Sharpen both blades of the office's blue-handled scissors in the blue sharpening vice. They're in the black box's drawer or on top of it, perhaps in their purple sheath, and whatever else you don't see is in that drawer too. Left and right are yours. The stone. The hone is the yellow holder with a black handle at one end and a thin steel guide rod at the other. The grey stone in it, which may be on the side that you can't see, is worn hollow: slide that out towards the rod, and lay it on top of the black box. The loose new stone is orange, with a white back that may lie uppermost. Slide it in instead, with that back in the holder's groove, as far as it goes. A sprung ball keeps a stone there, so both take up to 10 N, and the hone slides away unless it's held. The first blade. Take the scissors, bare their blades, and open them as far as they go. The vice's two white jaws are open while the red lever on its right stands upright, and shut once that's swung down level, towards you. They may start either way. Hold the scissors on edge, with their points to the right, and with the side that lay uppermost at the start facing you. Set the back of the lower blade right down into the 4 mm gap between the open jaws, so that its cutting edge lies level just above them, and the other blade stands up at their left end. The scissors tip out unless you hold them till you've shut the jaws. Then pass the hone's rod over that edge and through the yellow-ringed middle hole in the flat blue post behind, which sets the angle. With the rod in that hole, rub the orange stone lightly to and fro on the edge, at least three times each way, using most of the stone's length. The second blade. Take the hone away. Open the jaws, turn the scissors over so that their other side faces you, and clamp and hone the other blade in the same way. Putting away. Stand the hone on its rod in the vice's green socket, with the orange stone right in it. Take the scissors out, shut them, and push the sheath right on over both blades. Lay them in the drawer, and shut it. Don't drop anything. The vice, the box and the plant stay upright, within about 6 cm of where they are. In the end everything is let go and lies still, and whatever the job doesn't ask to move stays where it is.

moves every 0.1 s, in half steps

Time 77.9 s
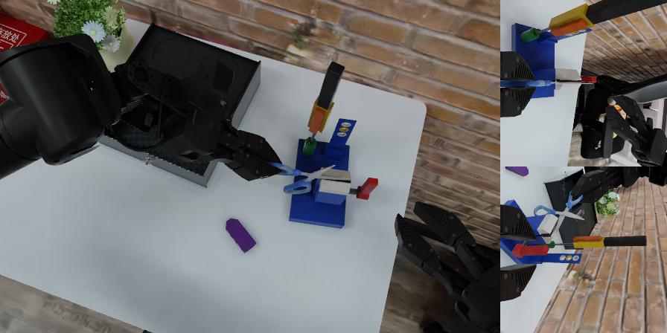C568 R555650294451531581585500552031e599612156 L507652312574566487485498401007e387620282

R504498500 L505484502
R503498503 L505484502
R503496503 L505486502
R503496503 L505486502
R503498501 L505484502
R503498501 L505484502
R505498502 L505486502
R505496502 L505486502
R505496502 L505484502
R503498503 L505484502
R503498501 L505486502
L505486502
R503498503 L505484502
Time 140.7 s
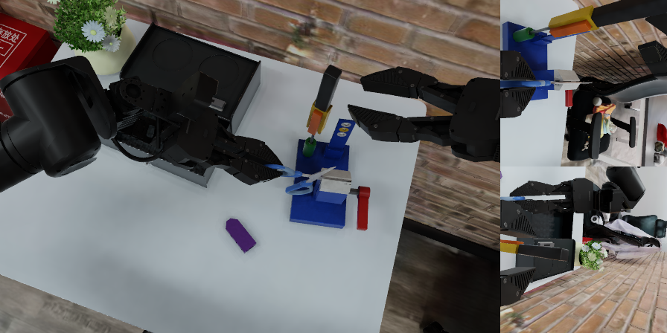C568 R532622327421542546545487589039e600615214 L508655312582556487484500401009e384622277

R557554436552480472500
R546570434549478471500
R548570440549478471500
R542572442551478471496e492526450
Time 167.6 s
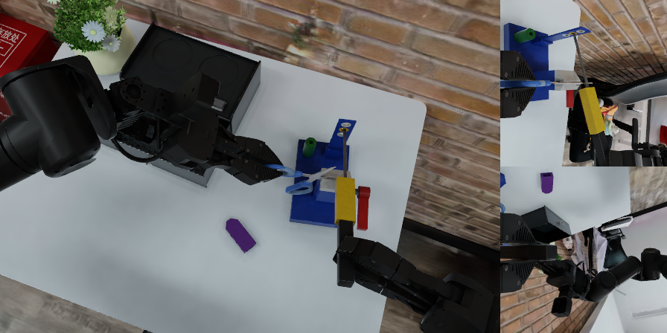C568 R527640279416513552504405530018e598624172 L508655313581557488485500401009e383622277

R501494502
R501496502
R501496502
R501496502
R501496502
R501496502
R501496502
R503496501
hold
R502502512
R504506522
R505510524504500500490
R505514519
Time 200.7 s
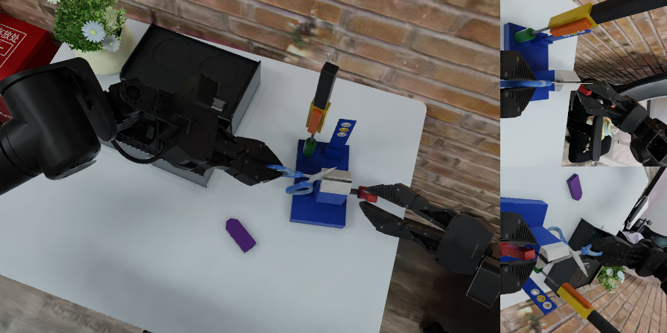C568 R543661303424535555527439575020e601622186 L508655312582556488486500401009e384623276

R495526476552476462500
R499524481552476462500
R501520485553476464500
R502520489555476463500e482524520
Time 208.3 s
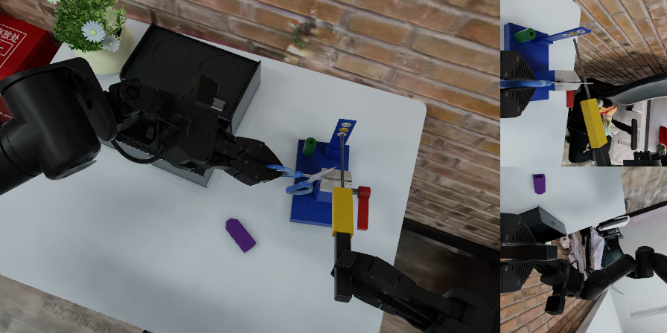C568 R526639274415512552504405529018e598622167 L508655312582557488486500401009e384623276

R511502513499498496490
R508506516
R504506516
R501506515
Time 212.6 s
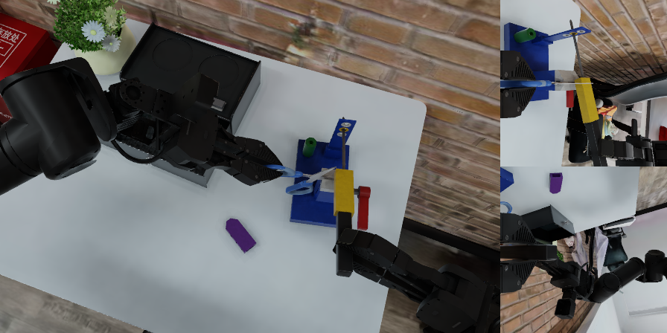C568 R528644283415511552503403525018e594630177 L508655312582557488486500401009e384623276

R505516532
R506520551
R507520559
R506520556
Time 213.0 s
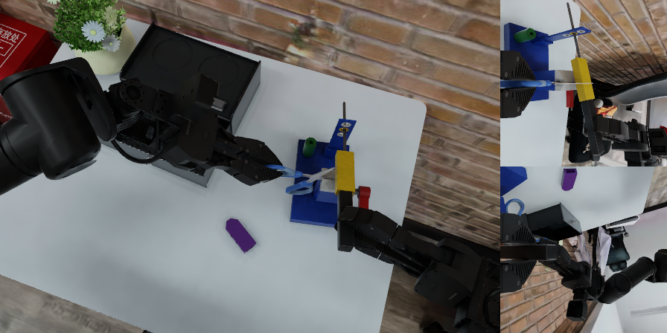C568 R530647293415510552504403525018e593632186 L508655312582557488486500401009e384623276

R505518547
R501512525
R499508509
R496500484
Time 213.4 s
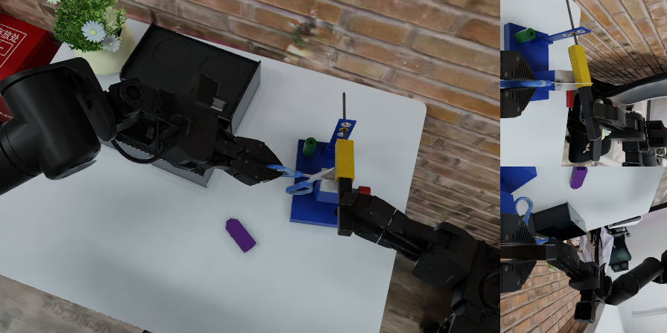C568 R530648297415510552504403525018e592633190 L508655312582557488486500401009e384623276

R495492468
R491488448
R492486439
R492488443
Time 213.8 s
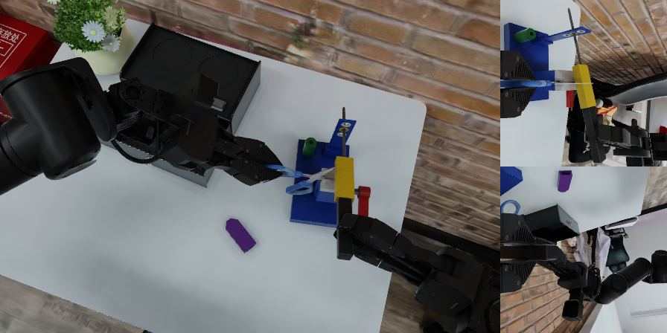C568 R529645287415511552503403525018e594631181 L508655312582557488486500401009e384623276

R493490453
R497496474
R498500490
R501508515
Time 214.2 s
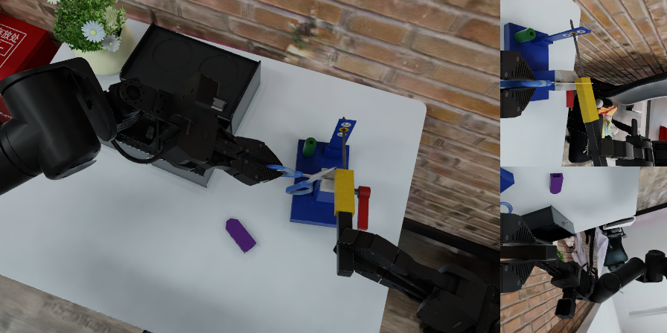C568 R528644283415511552503403525018e595629177 L508655312582557488486500401009e384623276

R503514531
R506518551
R507520559
R506520556
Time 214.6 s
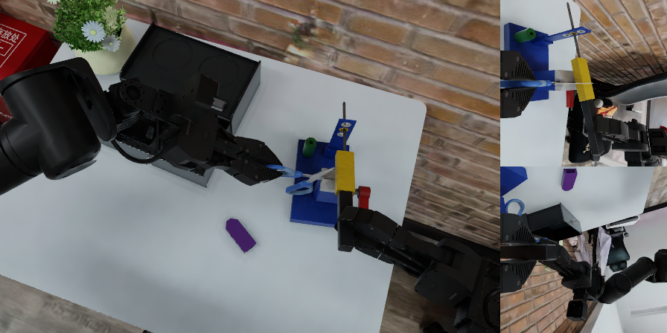C568 R529647291415510552504403525018e593632185 L508655312582557488486500401009e384623276

R505518547
R501512525
R499508509
R496500484
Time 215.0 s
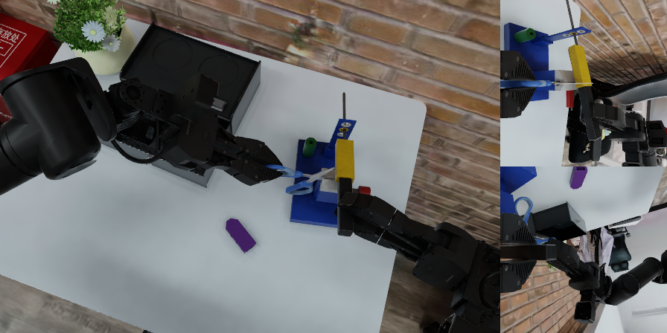C568 R530648297415510552504403525018e592633190 L508655312582557488486500401009e384623276

R495492468
R491488448
R491486440
R492488443
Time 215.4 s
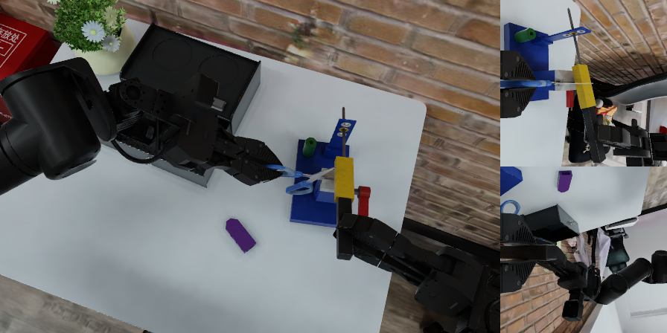C568 R529646288415511552503403525018e594631182 L508655312582557488486500401009e384623276

R493490453
R497496474
R499500492
R504508516
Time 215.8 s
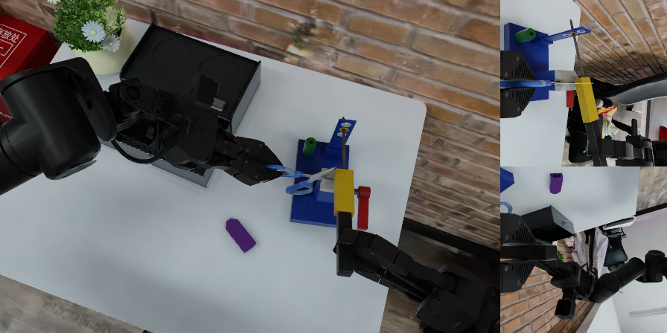C568 R528644283415511552503403525018e595629177 L508655312582557488486500401009e384623276

R505514532
R505518549
R505520560
R506520556
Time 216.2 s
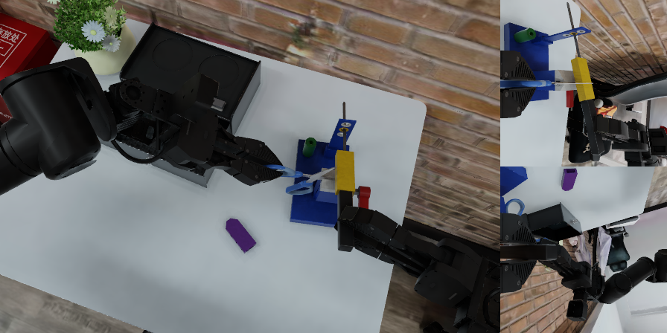C568 R529647291415510552504403525018e593632185 L508655312582557488486500401009e384623276

R504518545
R501512525
R499508509
R498506501
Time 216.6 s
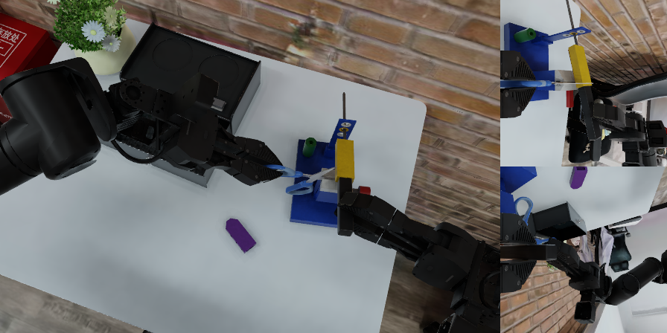C568 R530648297415510552504403525018e592633191 L508655312582557488486500401009e384623276

R498506501
R498506501
R499504498
R499504498
R499504498
R499504498
R499504498
R499504498
R499504498
R499504498
R496498482
R494492466
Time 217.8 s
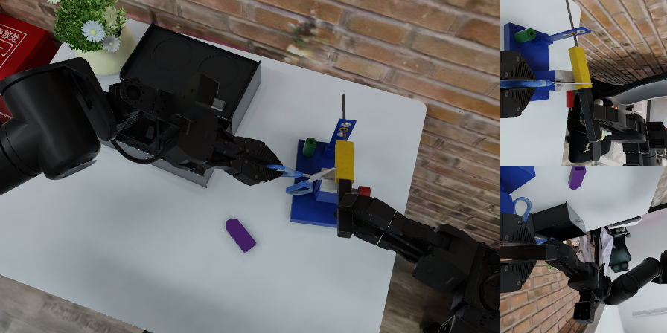C568 R530648295415511552503403525018e592633189 L508655312582557488486500401009e384623276

R493486447
R492484439
R492486443
R493488453
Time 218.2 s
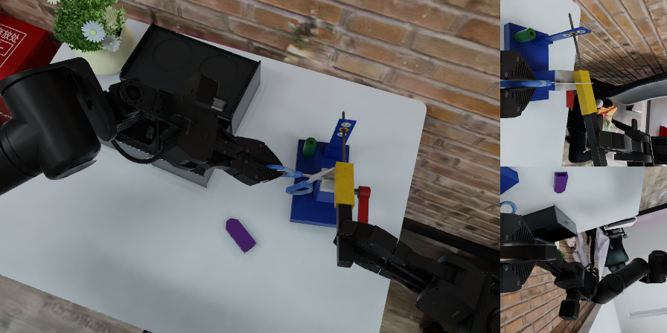C568 R528645285415511552503403525018e595630179 L508655312582557488486500401009e384623276

R497494474
R499498492
R499488498496502501490
R500476494492502501490
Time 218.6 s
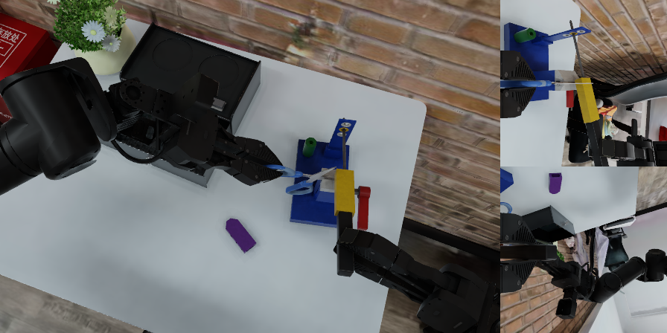C568 R528643282416512552504404528018e596627174 L508655312582557488486500401009e384623276

R495472470
R495472451
R496454461489500504490
R496434478477500506490
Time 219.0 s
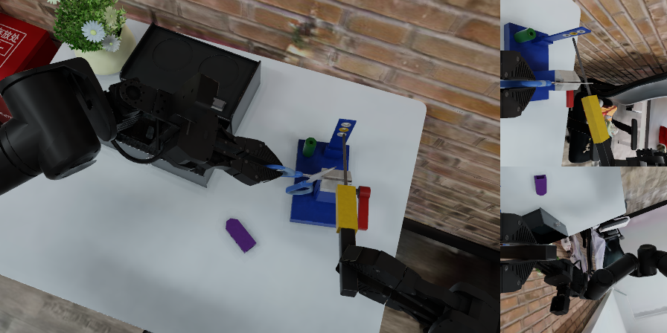C568 R527636275415515551505407536018e601618169 L508655312582557488486500401009e384623276

R500412511462500506490
R500398536449498506490
R499408562449498506490
R497420578453498507490
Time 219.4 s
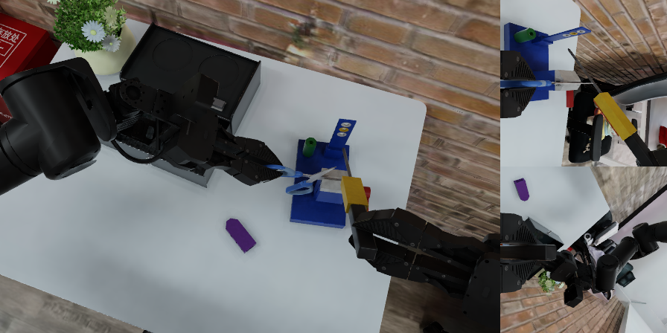C568 R528623282415529543508425566018e608606173 L508655312582557488486500401009e384623276

R495420591454500508490
R495416598455502510490
R491426608455510512490
R488436617454518513490
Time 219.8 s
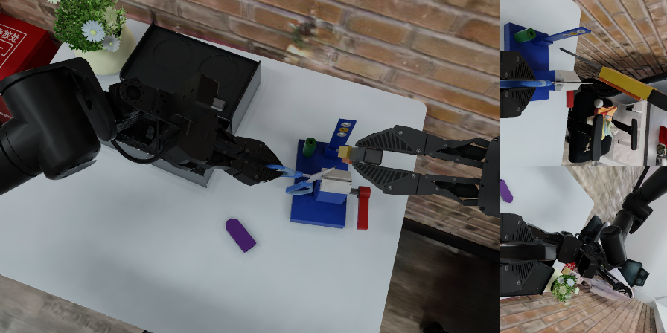C568 R528612301414538533516458589018e606612197 L508655312582557488486500401009e384623276

R480456620457528516490
R475470624461536516490
R474484610464536513490
R476484598470534511490
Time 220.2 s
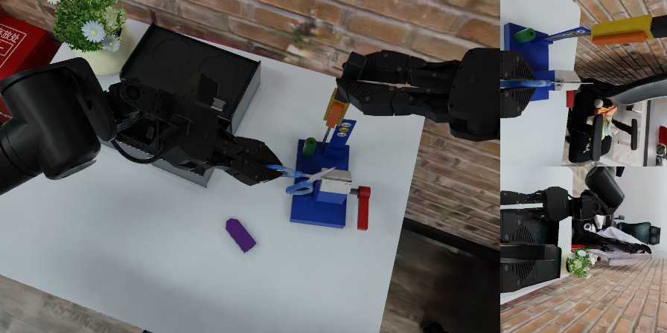C568 R525609328420542543544494589018e598611221 L508655312582557488486500401009e384623276

R484498561484520508490
R489512528495508504490
R497512510
R496500501
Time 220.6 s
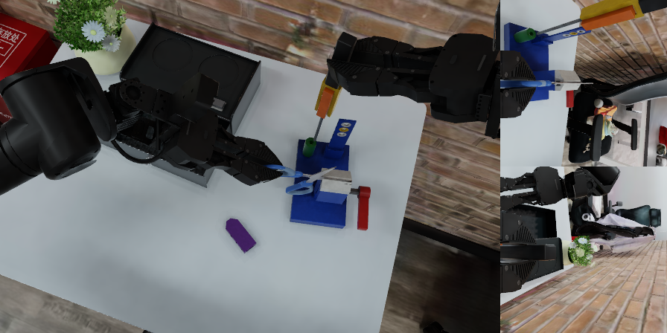C568 R524611334422543545550500586018e595611227 L508655312582557488486500401009e384623276

R496492501
R497492503e493506505
R496492501
R496490500
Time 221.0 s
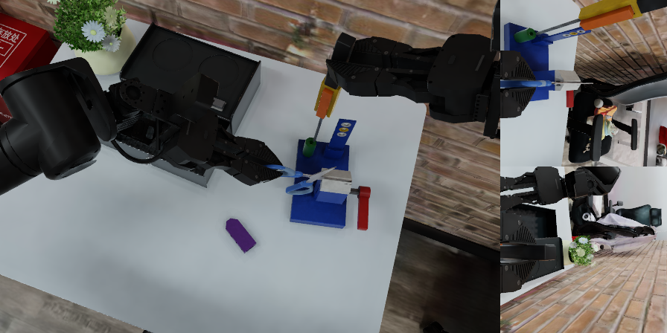C568 R523612334422543546550500586018e594612227 L508655312582557488486500401009e384623276

R498488501
R499488503
R498490501
R498490501
R498490501
R499488503
R499488503
R499492503
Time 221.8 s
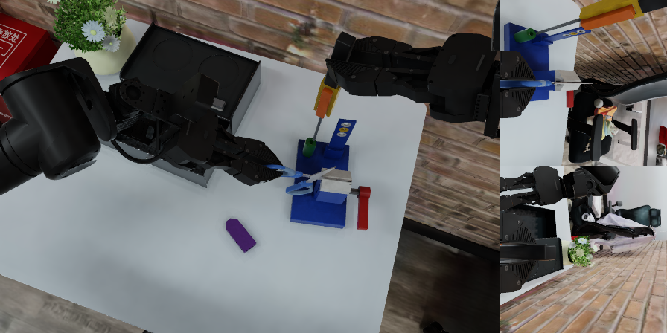C568 R523611334422543546550500586018e595611227 L508655312582557488486500401009e384623276

R499492503
R499492503
R501494502e517476494
R501494502e533452486
R507498502e537438484
R505498502e533434486
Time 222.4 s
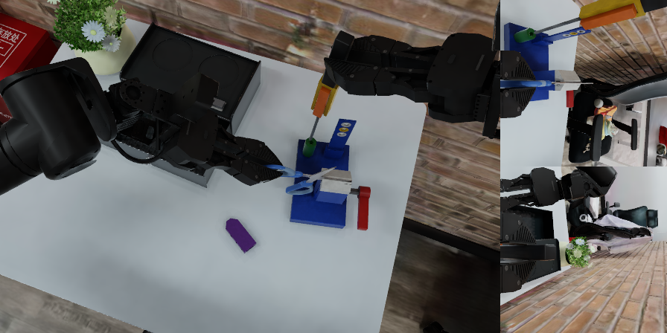C568 R522610333421541545550501587018e600603225 L508655312582557488486500401009e384623276

R505500502e527432488
R506500504e524430489
R506498504
R505498502
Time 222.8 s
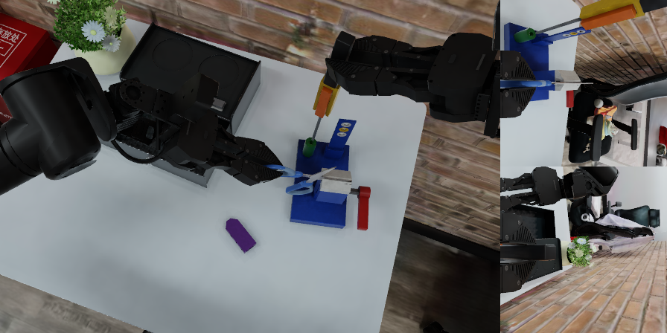C568 R523611334422542545550500586018e604592223 L508655312582557488486500401009e384623276

R501496502
R501496502
R499494503
R499494503
R501496502
R498496501
R498496501
R501496502
R501496502
R501496502
R498496501
R496506501500498500490
R494518502499496498490
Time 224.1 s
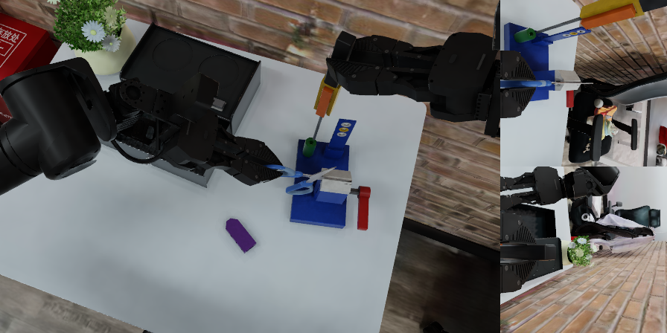C568 R523611334422542545550500587018e604592223 L508655312582557488486500401009e384623276

R494524500
R496522500
R498534501
R500550500
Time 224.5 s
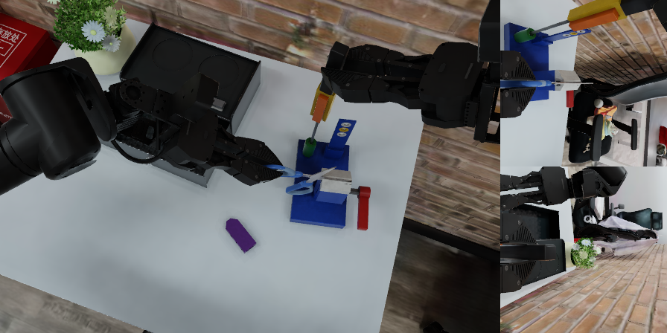C568 R522618334421543544548499587018e603595223 L508655312582557488486500401009e384623276

R502552499
R500544500
R501524502500502500523
R501510502500502500523
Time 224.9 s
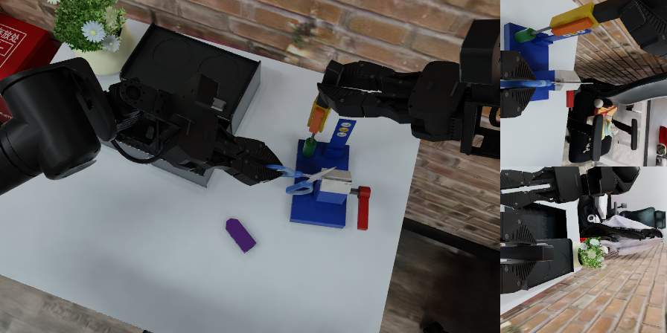C568 R523625334421543544549500587020e603598222 L508655312582557488486500401009e384623276

R500500500500500500520
R500500500500500500508
hold
hold
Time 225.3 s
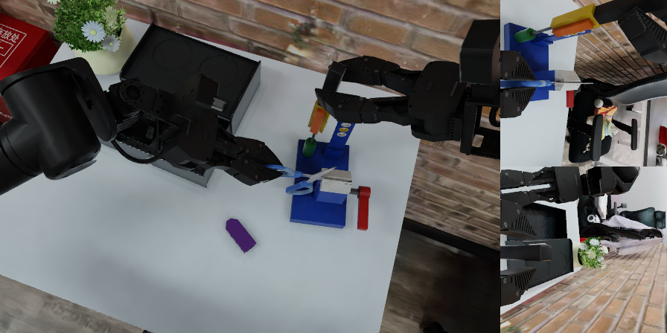C568 R523625334421543544549500587039e603597222 L508655312582557488486500401009e384623276

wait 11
R516490490
R532482482
R559490459516494492500
R576502440534486483500
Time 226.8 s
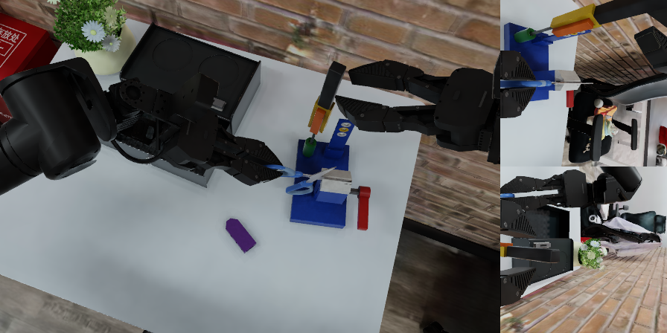C568 R531622328422542546545489588039e606597214 L508655312582557488486500401009e384623276

R576540427548480474500
R564566425557474469500
R552584421556472467500
R550586428556476467500
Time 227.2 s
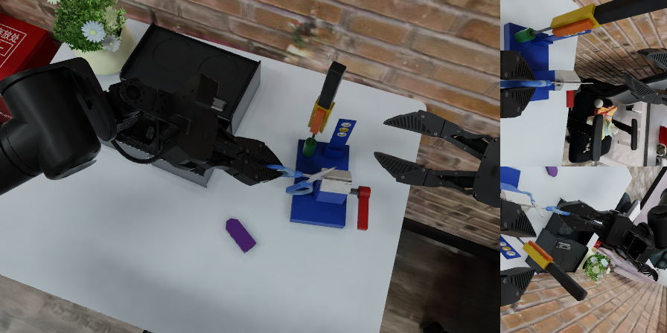C568 R544633314423540549520442579039e610600199 L508655312582557488486500401009e384623276

R540590434558476466495
R532594437560474465495
R520592446556476467494
R511584455550480469500
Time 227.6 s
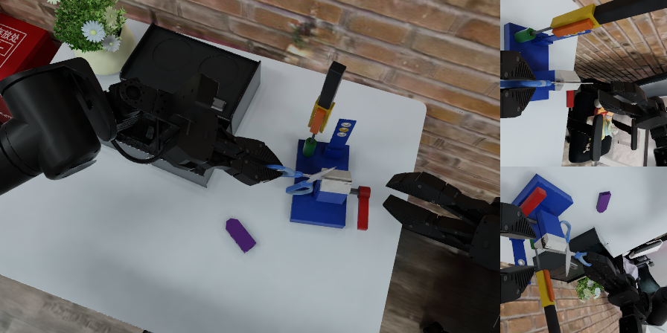C568 R549651301424537552488412546034e609605195 L508655312582557488486500401009e384623276

R503574461549482471500
R500572464549482471500
R487570475542484474493
R472566489535486479493
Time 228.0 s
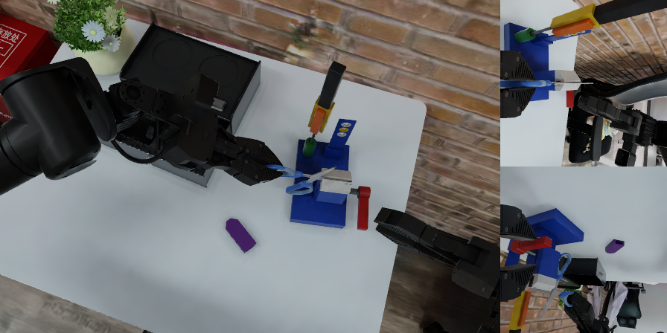C568 R549665296424535555467407515032e608607192 L508655312582557488486500401009e384623276

R462542506520490491491
R458522518504496499494
R476502515490504508494
R494490507480510516500
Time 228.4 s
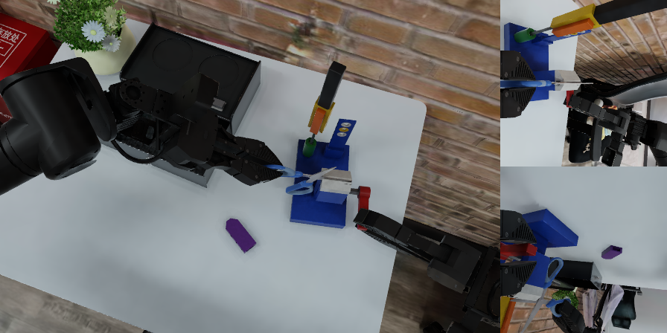C568 R543671298424534555466407511022e606612194 L508655312582557488486500401009e384623276

R501482504465516526495
R500474506453520534500
R499474509449522536500
R500476511449522536500
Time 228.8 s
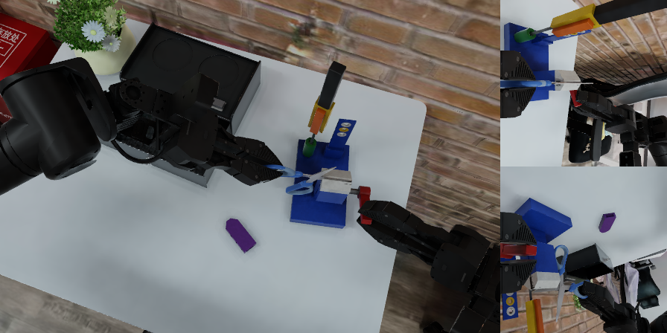C568 R543665299424534555494412547019e607612194 L508655312582557488486500401009e384623276

R500478513448522538500
R500480513448524538500
R499482515448524538500
R499480520448522538500
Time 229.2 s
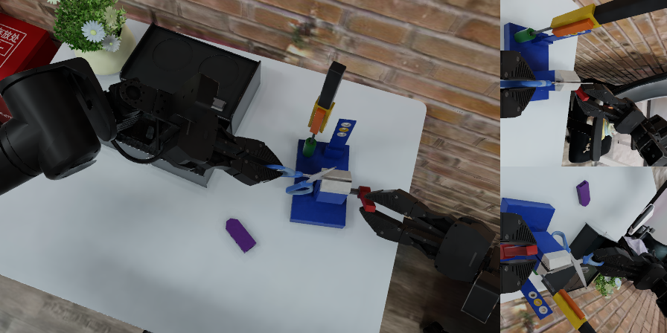C568 R544662303424534555528440575019e607610192 L508655312582557488486500401009e384623276

R500482523448522538500
R501482525448524538500
R501486525449522536500
R500488528453520534500
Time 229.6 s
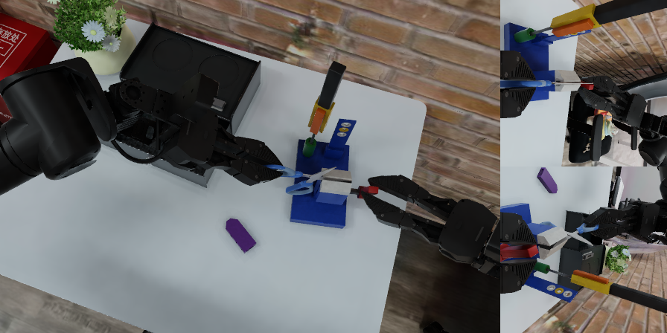C568 R544660307424535555551479584019e608608192 L508655312582557488486500401009e384623276

R501488525467516525500
R501490521478510516500
R515484501490506508506 L500484500
R529478487499502503506 L499466498
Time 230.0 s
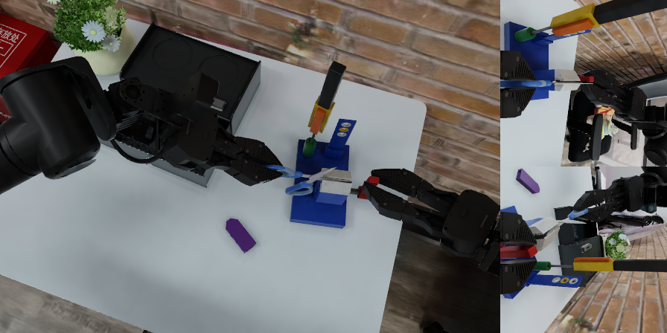C568 R546658309424534555559503580021e609606192 L508654312581557488486499401009e383623277

R535466474496502506512 L496450501494498496493
R530456466492502512510 L491446503489496493493
R504428460479504525508 L465452509467486485493
R479406461467508538500 L444454510446478475493
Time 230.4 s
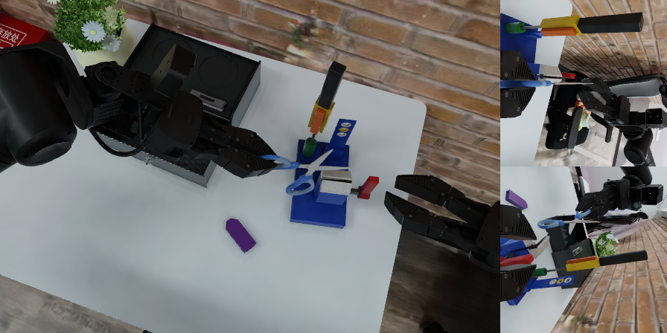C568 R549647302421530554561523576032e611599185 L504642311587546482490481402009e380621274

R453390464463508545500 L425462523432476472493
R443394466462510548500 L418456522424478466493e474518446
R416416475464510547500 L415456525418484468493e486522456
R396440485463508545500 L416454520415492467493
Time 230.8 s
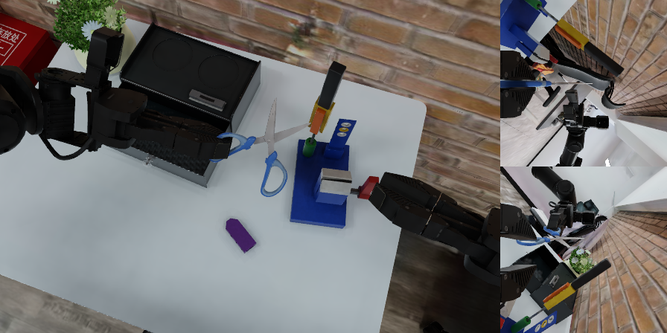C568 R538629297418517555553558561033e612592180 L490633313596515476491437423009e375623266

R378466492467504542500 L424456524424496473493
R372482500471504538500 L430466519432502476493
R376490499473504536500 L450474514451504484493
R384492498474504533500 L468486512469502490493
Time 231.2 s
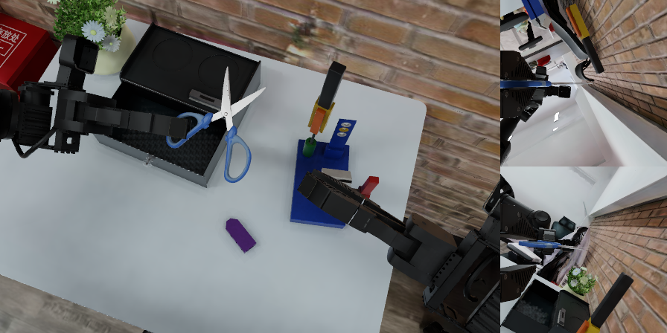C568 R512624298418506557534585540033e611601188 L475624317596484476476410464009e374622265

R414494498482502526500 L485490506485500495493
R439496497487500517500 L497500503
R472498500495502508500 L500500500
R488498496
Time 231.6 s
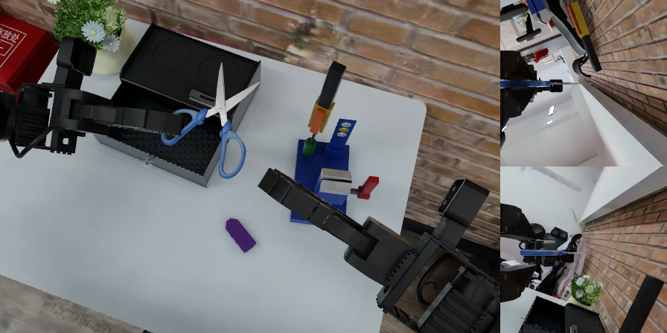C568 R502623298419502558525591533033e608608193 L474624317596482477475409468009e374622265

hold
hold
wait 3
R484498510
R471498519498498501500
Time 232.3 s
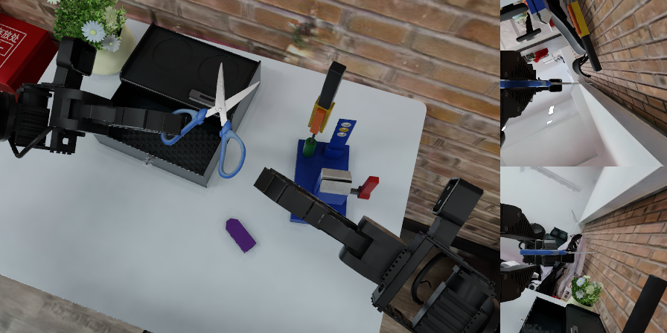C568 R500623298419501558525591533033e608609193 L474624317596482477475409468009e374622265

R458500530498498501496
R451500535
R455500529500500500490
R467500525500500500491
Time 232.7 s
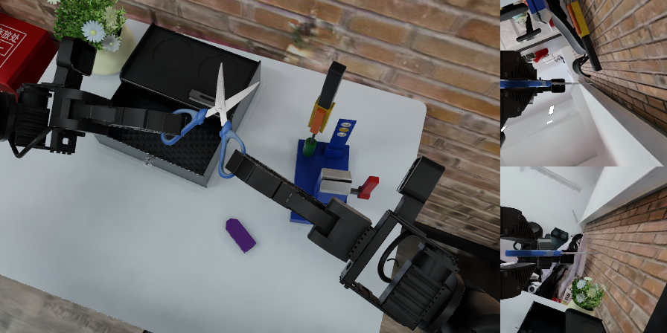C568 R490623305418502557524591532027e603615203 L474624317596482477475409468009e374622265

R484500514499500498472
R496500506499500498475
R501500502500500500485
R500498500500500500492
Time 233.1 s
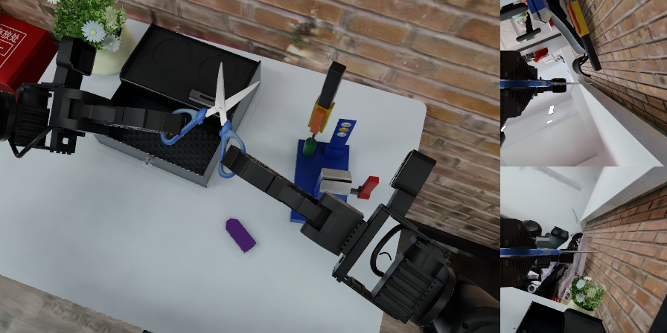C568 R489624306418502557525591532008e602617205 L474624317596482477475409468009e374622264

R501498502500500500492
R501500502500500500492
R496500501501506502492 L501502497499494498492
R494500500504514505492 L502502493498488494492
R487504499505522509492 L503506486493478492492
R483506500507528512492 L505508483490472491492
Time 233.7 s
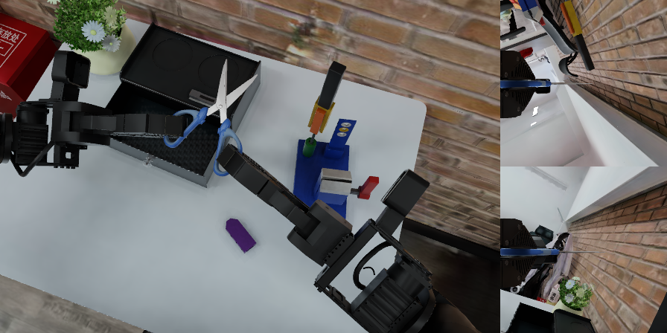C568 R488624307426497567526591533009e598623203 L475623316597477489475409467009e372626255

R478508499507532514492 L505510479490468489492
R477506500507536514492 L509508478489464487492
R477504500506532515492 L509506478489468487492
R479504501506528515492 L510506481491472488492
